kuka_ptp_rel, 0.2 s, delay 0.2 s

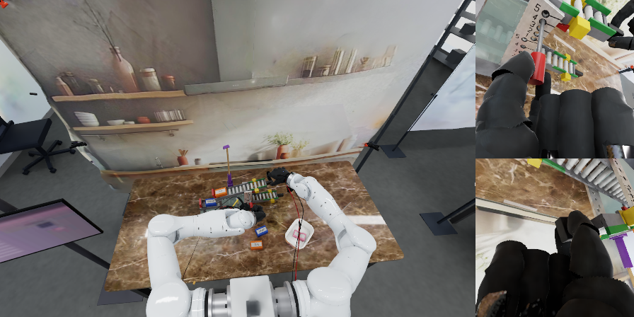R joints -36 -42 30 -74 -17 -15 14, 599 -181 233, -6 73 -68, -100 -8 0, 10, tips 17 -133 202, 20 -152 185, -24 -127 100, -12 -129 91, 9 -120 82. L joints 15 -68 12 -100 110 -35 -17, 474 -63 189, 84 24 -48, 5 -92 -38, 16, tips -18 129 201, -10 148 189, -28 125 101, -16 122 93, 2 118 86. Camera -85 28 1237, 66 -3 -75, -7 -100 -2

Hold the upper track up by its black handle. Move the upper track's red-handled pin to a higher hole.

R: GRIP(0.0)
L: PTP_REL {A1 -0.64, A2 -0.59, A3 0.14, A4 2.84, A5 0.76, A6 0.84, A7 2.63}
L: GRIP(0.0)
